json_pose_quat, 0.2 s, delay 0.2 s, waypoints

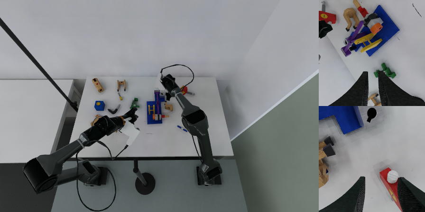R 489 -130 102, 32 -19 -93, 90 -25 36, 41. L 251 82 212, 55 -37 -74, -54 52 -66, 16. Camera -120 -36 980, 50 -1 -87, 0 -100 1
{"right": {"position": [0.489, -0.130, 0.102], "rotation": [0.175, 0.787, 0.587, 0.075], "gripper": 0.041}, "left": {"position": [0.251, 0.082, 0.212], "rotation": [0.189, -0.384, 0.851, -0.304], "gripper": 0.016}}

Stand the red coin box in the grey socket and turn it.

{"right": {"position": [0.501, -0.142, 0.114], "rotation": [0.234, 0.763, 0.599, 0.069]}, "left": {"position": [0.251, 0.075, 0.215], "rotation": [0.164, -0.417, 0.820, -0.356], "gripper": 0.015}}
